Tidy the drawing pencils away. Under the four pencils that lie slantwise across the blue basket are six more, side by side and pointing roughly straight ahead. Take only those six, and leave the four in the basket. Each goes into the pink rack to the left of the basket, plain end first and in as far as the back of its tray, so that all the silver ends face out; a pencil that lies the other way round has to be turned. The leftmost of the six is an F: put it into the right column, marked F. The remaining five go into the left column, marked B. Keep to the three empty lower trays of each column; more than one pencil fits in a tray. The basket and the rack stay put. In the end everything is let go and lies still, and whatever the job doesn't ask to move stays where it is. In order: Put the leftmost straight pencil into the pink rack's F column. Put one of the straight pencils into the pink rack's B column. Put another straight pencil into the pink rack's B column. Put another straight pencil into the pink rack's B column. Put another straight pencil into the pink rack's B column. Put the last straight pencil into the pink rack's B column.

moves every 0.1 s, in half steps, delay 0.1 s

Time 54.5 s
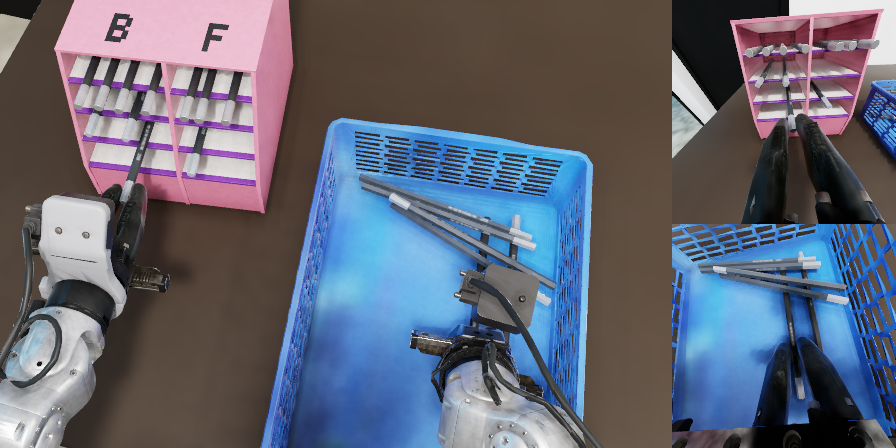C563 R530683313512579561598500482007e543638246 L455661339513524596599499487006e437647251

R503448503457502509494 L502506548
R502454499453502510494 L499504534
R496474472469504520494 L500502519
R493490445485508529494 L501502515
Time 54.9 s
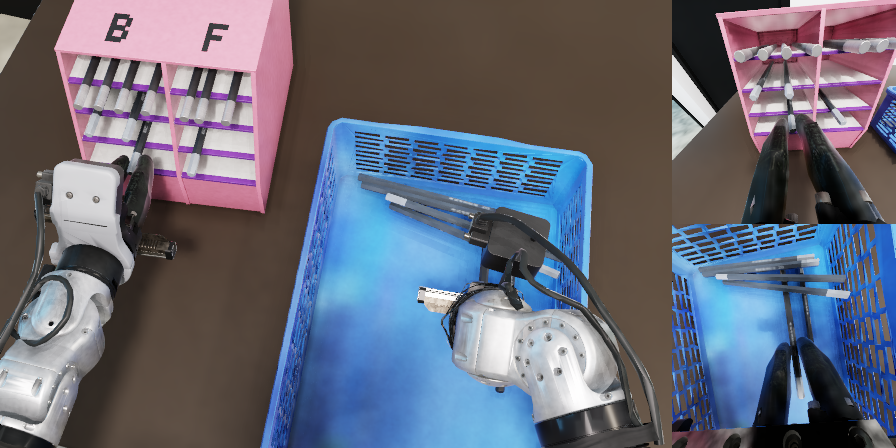C563 R530674313509591541598499481007e542632255 L455662346513524596599500487006e439646257

R484480448503508533494 L501500508
R479460465510504528494 L500500506
R469442502512498517494 L500500506
R461430529510492509494 L500500506
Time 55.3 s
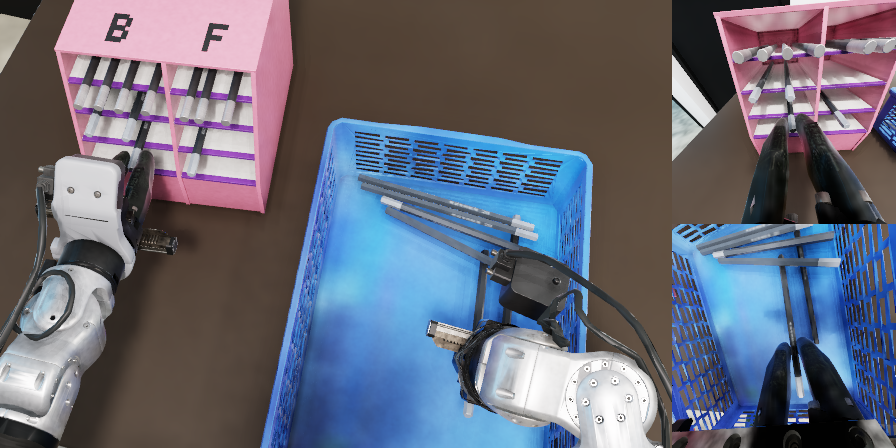C563 R528673304495592538596514477007e543636250 L455662347513523596599500487006e440646258

R467444533506492504494 L500500506
R469454532503496501494 L501500504498500501514
R467452539 L501500502500500500508
R460442548503500497494
